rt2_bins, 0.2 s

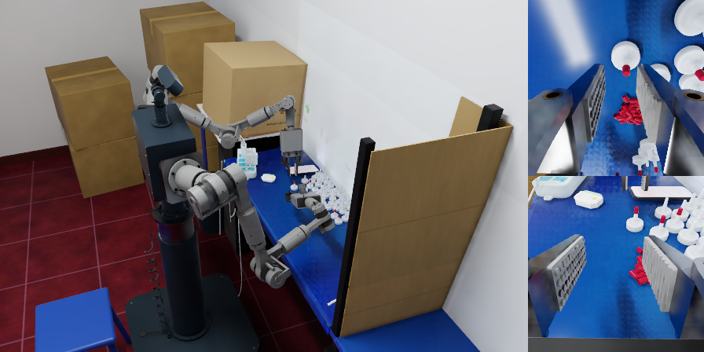R 460 -23 92, 17 88 -45, 98 -19 -1, 43. L 522 144 78, -6 -29 -95, 98 -18 0, 24. Camera -269 -1451 1275, 31 76 -56, 93 -38 0

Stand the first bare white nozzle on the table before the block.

0 128 129 128 129 127 128 112 128 126 128 128 128 128 183
